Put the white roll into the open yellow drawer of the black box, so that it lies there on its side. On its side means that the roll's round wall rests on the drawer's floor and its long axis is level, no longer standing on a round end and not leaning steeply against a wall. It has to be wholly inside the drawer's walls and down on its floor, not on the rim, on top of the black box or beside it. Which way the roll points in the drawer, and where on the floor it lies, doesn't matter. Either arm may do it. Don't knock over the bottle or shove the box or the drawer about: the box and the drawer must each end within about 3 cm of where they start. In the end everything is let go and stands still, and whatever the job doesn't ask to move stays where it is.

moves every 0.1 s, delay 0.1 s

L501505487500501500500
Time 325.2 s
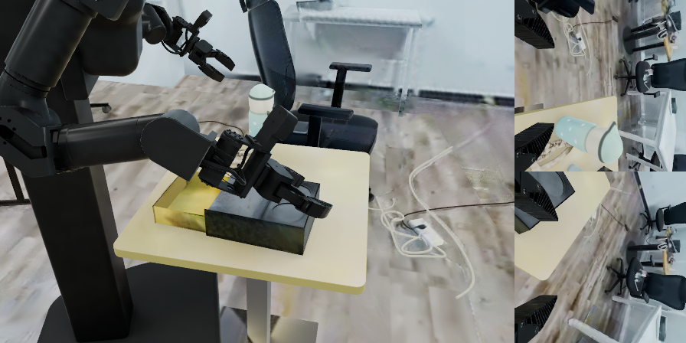C532 R530632442576556532539499408106e398585431 L479636627579557477473499404106e367576587

L501510474500503500500
L500513466500503500500e489489500
L499513465500503500500e487486504
L497513462499504501500
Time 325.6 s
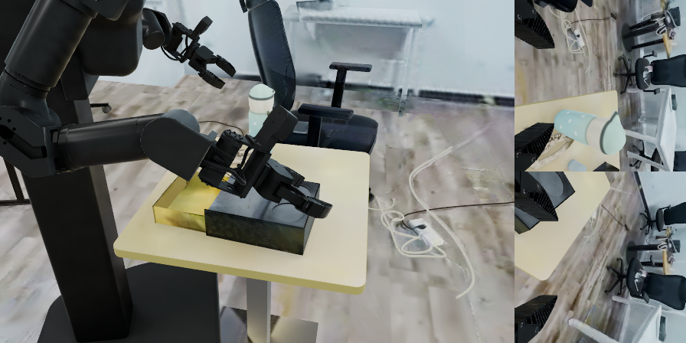C532 R530632442576556532539499408106e398585431 L480639620579557476471500404106e365575585

L498508476
L499506476499502499500e493490506
L499508471e491487509
L496513462499503501500
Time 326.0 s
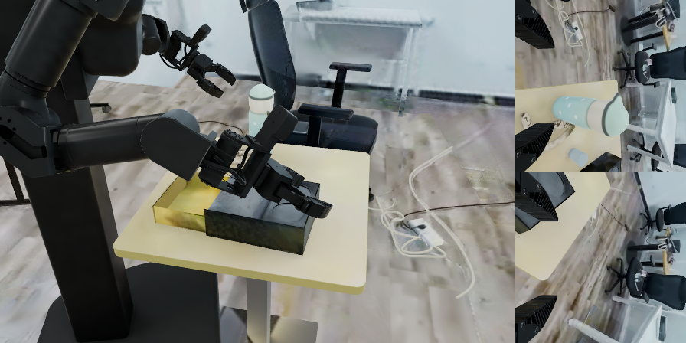C532 R530632442576556532539499408106e398585431 L479643607578556473468500405106e361571585

L497507475
L498505476
L498507470500501499500e495491506
L498509462499502498500e495491509
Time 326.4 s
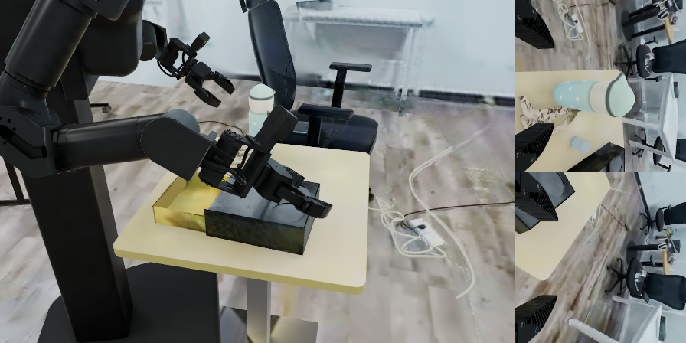C532 R530632442576556532539499408106e398585431 L478647596578556472466500406106e359569585

L496507475
L496507475
L498507470499501499500e499497503
L499507462497502499500e500498504
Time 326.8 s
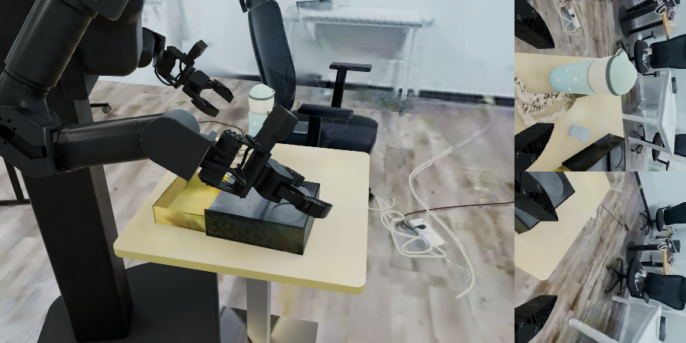C532 R530632442576556532539499408106e398585431 L478649584578555470464500407106e358567586

L497506476
L499505477499501499500
L502506471
L502508463498501498500e504504501
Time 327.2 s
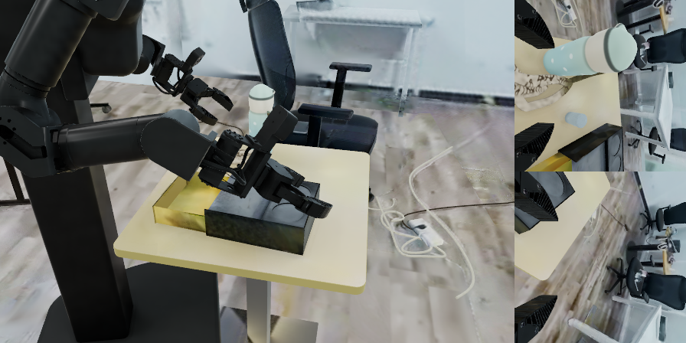C532 R530632442576556532539499408106e398585431 L477651575578553468463499407106e358567586

L502504477e504501510
L503505477499501499500
L509506471500501498500
L511506466499501497500
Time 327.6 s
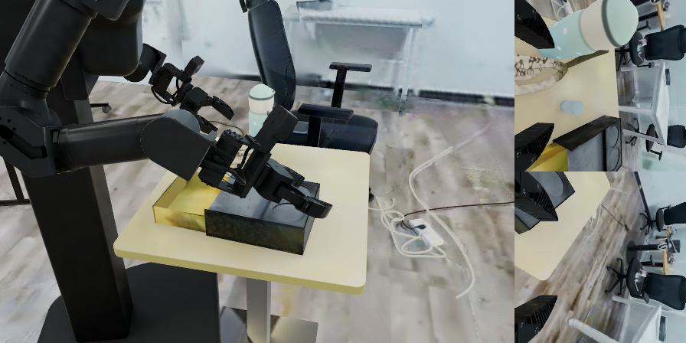C532 R530632442576556532539499408106e398585431 L479654562579551467462499408106e360569586

L508504478e509508505
L507505483499501498500e510507510
L508506484
L508505485
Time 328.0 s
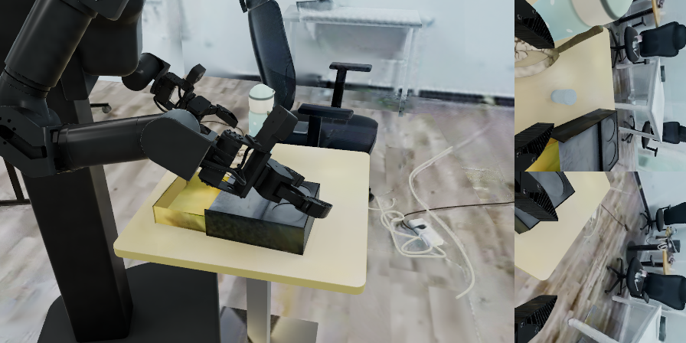C532 R530632442576556532539499408106e398585431 L482656553580548465461499408106e363573586

L508503489500500499500
L506503491e508506506
L505503492e508505509
L503503493500501499500
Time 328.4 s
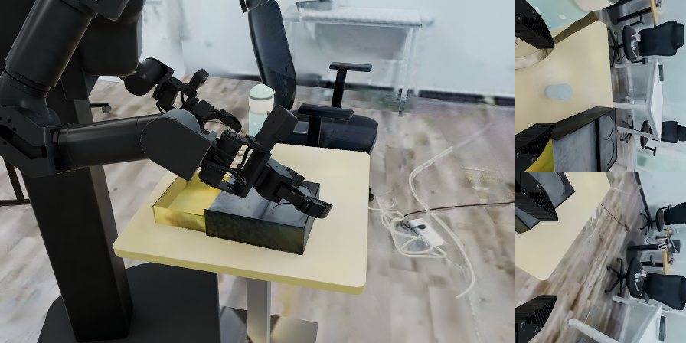C532 R530632442576556532539499408106e398585431 L485657549581547465461500408106e366576586

L503503494
L503503496
L503501495
L503502495500500499500e505503506
